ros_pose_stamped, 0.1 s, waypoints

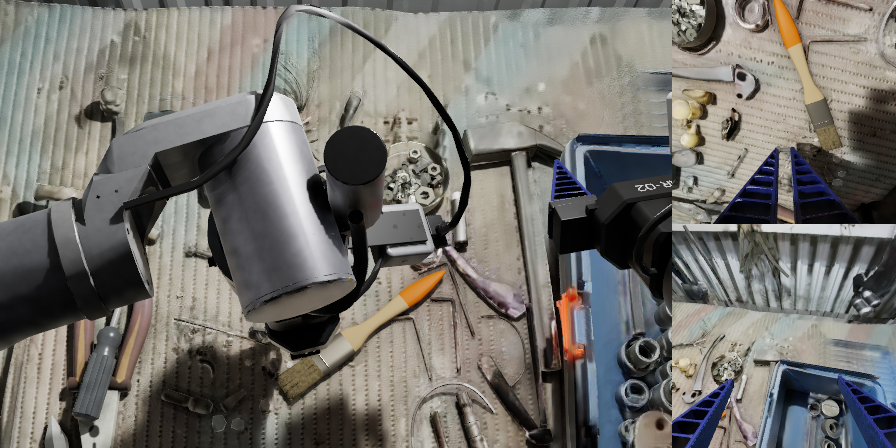R 437 -217 192, 81 13 -57, 16 -99 -1, 103. L 368 38 60, 9 -7 -99, -97 -23 -7, 14. Camera 140 9 831, 36 -1 -93, -2 -100 0
right_pose: {position: {x: 0.4374, y: -0.2168, z: 0.1924}, orientation: {x: -0.884, y: -0.069, z: -0.460, w: 0.039}}
right_gripper: {position: 0.1034}
left_pose: {position: {x: 0.3683, y: 0.0384, z: 0.0602}, orientation: {x: -0.782, y: 0.621, z: -0.055, w: 0.002}}
left_gripper: {position: 0.0136}

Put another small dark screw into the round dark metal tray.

left_pose: {position: {x: 0.4646, y: -0.0313, z: 0.0613}, orientation: {x: -0.808, y: 0.574, z: -0.134, w: 0.007}}
left_gripper: {position: 0.0000}
